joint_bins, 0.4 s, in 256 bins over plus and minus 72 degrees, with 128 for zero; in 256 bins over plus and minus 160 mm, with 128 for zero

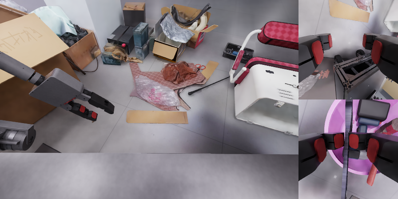R joints 31 -74 126 113 32 -61 -117, 13 -767 156, 4 -20 -98, -100 -8 -2, 2. L joints -122 -73 102 -116 -67 119 -54, 461 242 374, 0 -54 -84, 1 -84 54, 106. Torso joints 36. Base. Camera 139 0 969, 57 0 -82, 0 -100 0

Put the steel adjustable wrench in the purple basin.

127 156 135 96 179 128 90 0 128 128 128 128 128 128 128 255 128 128 128 128
